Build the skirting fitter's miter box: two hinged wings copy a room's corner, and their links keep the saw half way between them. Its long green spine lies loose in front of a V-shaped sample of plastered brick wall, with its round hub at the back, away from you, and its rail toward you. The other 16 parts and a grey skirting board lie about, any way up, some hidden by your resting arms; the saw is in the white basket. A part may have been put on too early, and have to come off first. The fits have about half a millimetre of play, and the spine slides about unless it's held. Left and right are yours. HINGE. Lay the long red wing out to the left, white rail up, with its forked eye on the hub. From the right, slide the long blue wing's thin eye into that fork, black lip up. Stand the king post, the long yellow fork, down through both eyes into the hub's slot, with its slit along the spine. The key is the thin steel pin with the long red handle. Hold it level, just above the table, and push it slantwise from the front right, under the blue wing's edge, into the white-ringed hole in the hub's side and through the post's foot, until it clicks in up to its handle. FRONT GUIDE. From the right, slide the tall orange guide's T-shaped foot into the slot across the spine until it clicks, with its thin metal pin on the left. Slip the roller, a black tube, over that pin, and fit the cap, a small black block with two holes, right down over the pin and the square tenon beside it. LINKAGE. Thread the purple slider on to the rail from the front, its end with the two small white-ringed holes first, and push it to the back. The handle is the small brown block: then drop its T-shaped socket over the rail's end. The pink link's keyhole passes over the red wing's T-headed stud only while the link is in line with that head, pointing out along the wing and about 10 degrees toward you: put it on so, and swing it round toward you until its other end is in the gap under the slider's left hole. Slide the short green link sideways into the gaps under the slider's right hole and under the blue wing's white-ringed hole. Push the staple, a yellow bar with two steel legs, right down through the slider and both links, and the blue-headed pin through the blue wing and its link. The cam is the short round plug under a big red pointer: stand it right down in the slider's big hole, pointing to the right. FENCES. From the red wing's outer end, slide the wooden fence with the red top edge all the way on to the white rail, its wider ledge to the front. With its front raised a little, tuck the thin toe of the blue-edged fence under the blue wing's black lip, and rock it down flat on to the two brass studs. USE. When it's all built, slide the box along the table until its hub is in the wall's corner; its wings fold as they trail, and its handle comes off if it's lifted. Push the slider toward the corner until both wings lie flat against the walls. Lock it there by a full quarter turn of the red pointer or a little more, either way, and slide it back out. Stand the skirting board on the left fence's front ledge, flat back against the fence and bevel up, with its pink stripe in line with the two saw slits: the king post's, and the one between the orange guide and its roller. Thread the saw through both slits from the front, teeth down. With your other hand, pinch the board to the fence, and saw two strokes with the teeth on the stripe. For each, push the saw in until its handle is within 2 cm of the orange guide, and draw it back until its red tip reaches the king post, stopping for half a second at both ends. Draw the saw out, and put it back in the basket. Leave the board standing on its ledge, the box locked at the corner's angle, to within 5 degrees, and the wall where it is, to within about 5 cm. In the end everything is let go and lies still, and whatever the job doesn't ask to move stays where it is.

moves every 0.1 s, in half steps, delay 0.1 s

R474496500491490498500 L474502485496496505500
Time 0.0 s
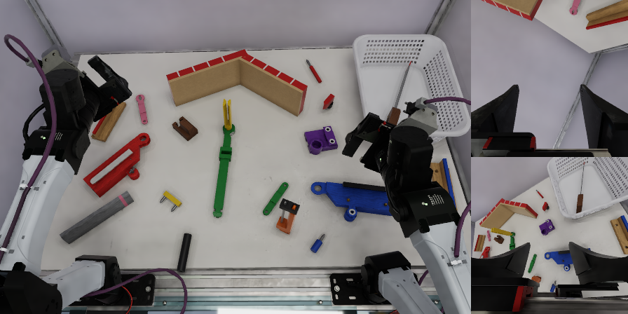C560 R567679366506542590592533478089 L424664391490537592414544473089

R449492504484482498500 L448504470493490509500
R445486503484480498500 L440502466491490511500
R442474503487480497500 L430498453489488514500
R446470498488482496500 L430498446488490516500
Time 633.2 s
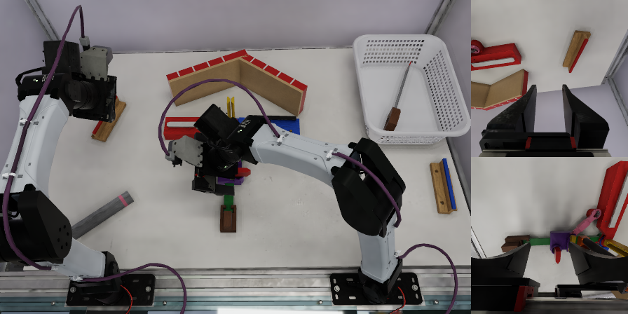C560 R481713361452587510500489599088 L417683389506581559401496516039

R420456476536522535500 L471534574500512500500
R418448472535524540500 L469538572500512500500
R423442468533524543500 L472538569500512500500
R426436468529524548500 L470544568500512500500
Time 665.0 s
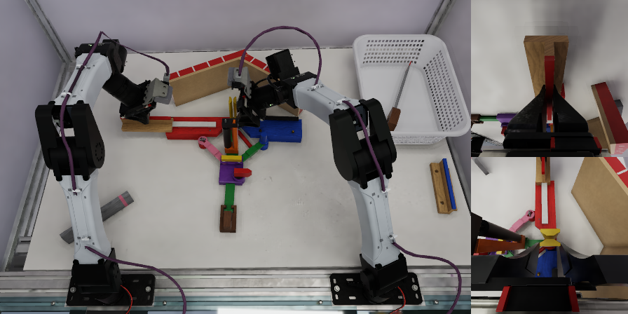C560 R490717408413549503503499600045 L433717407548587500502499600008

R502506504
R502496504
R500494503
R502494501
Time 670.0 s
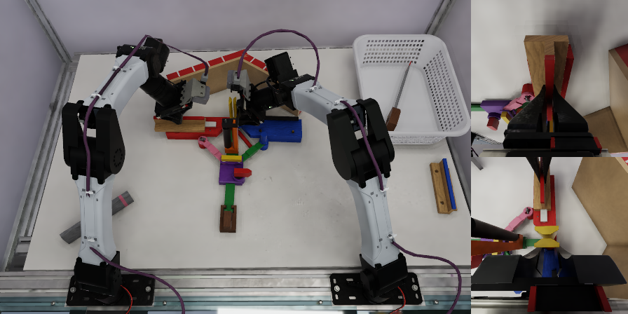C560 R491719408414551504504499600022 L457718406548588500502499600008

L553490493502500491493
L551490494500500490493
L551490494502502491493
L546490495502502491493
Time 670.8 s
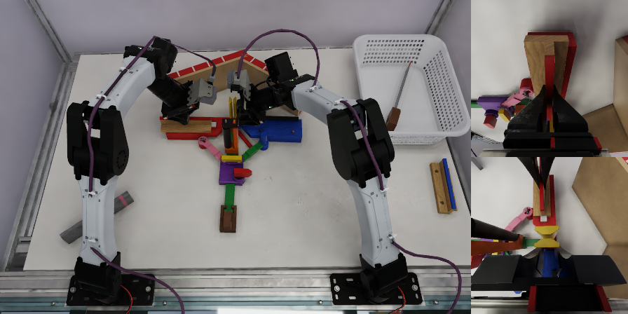C560 R491719408414551504504499600022 L461718406548588500501500600008

L531492496501500496493
L525494497
L518494499
L517494498
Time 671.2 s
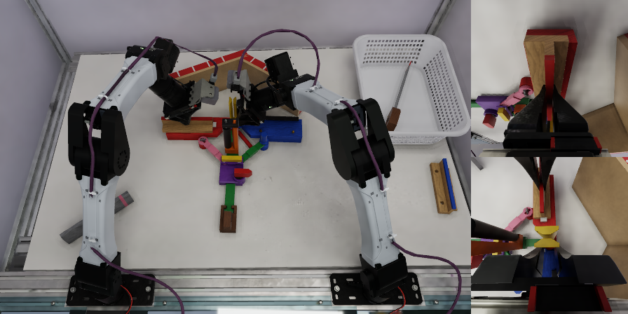C560 R491719408414551504504499600022 L462718406548588500501500600008

L517494498
L517494498
L517494498
L517494498
L517494498
L516494499
L513496500
L510494500
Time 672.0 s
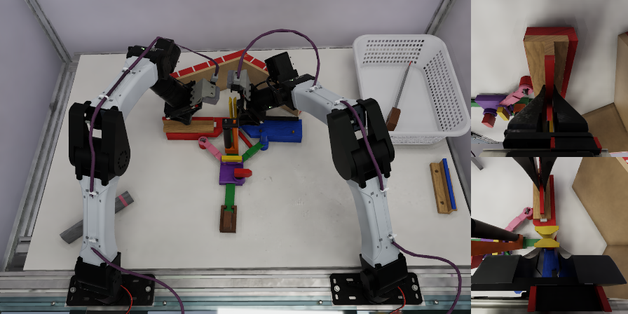C560 R491719408414551504504499600022 L462718406548588500501500600008

L508496499
L508496499
L507496498
L506496499
L506496499
L504496498
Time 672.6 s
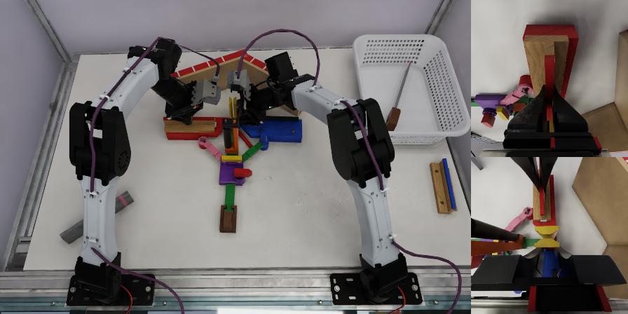C560 R491719408414551504504499600022 L463718406548587500501499600008

L503496500
L501496498
L501496498
L501496498
L500496500
L501496498
L501496498
L500496500
L500496500
hold
L501498498
L504498498502502497492
L507498498502502494492
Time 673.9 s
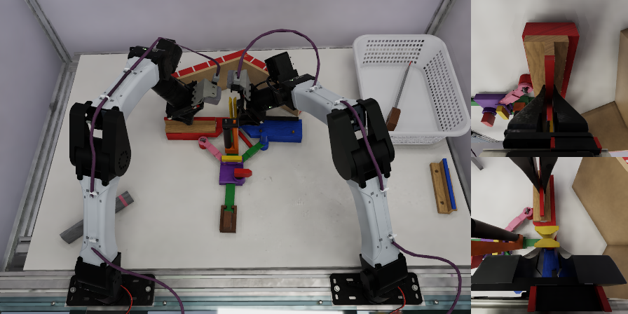C560 R491719408414551504504499600022 L464718406549587500501499600008

L512496497501502493493
L518494496499504492492
L522492494500504490492
L521494496499504489493
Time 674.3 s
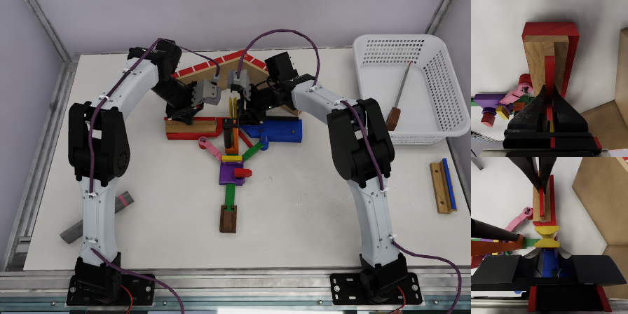C560 R491719408414551504504499600022 L464718406550587501501498600008

L521494496500504487492
L520494497499506489492
L520494497499508489492
L520494497501506493492
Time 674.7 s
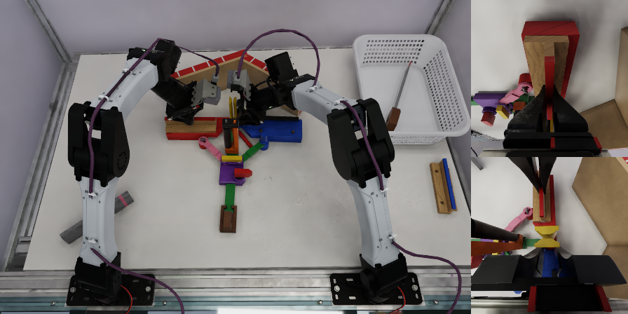C560 R491719408414551504504499600022 L464718406551586501501498600008

L520492497500506497492
L521492496
L519492495500502497492
L519492495
L519492495500500497492
L519494495501500493492
L516496495500500490492
L518494496499502492492
L518494496499504494492
L518496496498504496493
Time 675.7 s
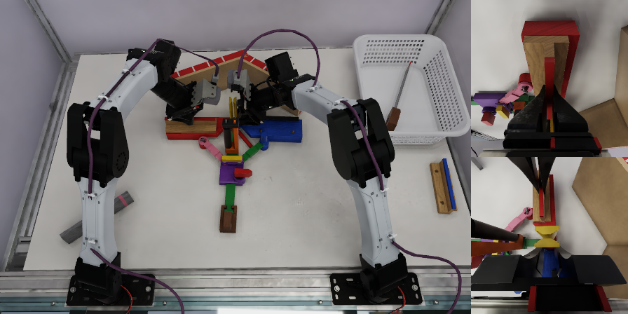C560 R491719408414551504504499600022 L464718406551586502501498600008

L517496498
L511496499500502497492
L506498499498502499492
L503500500499500502492
L500500500
L494502501499500504492
L494502501
L494502501
L496502502
L496502502
L496502502
L496502502
L496502502
L496504502
L494506501
